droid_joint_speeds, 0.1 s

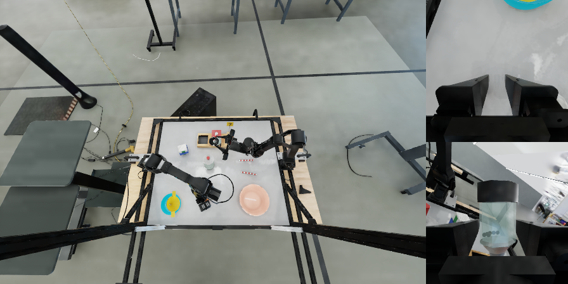R joints -9 103 34 73 7 148, 96 -2 198, 28 96 7, 81 -27 52, 48. L joints -24 128 101 -71 15 -52, -209 119 57, -18 21 -96, 88 47 -7, 22. Camera -295 0 1026, 42 2 -91, 0 -100 -3

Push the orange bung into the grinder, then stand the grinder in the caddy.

[0.00, 0.00, 0.00, 0.00, 0.00, 0.00, 0.92, -0.20, 0.32, 0.59, -0.02, -0.56, 0.74, 0.73]
